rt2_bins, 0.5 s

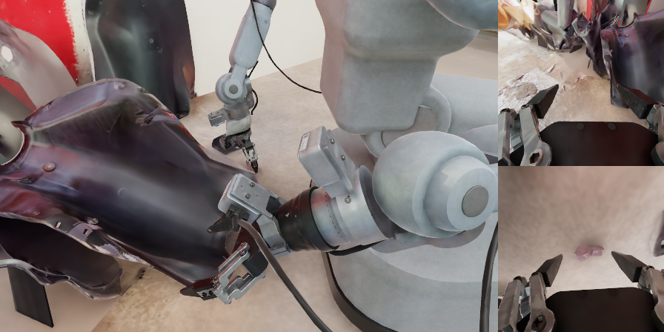R 199 -380 24, -22 -5 -97, 27 -96 -1, 91. L 304 331 376, 79 -22 -57, -26 -97 1, 101. Camera 246 652 750, -3 -82 -58, -100 4 0

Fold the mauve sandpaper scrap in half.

0 131 129 128 118 163 128 24 128 128 128 128 128 128 0
